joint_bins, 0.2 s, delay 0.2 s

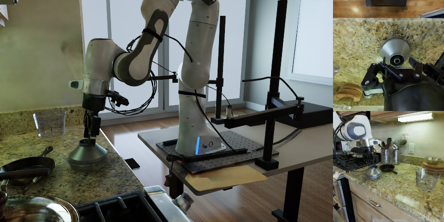R joints -20 -11 32 -157 8 158 3, 434 72 84, 18 -1 -98, -3 100 -1, 82. Camera 538 982 416, -38 -89 -25, -92 39 0

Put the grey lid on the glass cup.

128 128 128 128 128 128 128 239
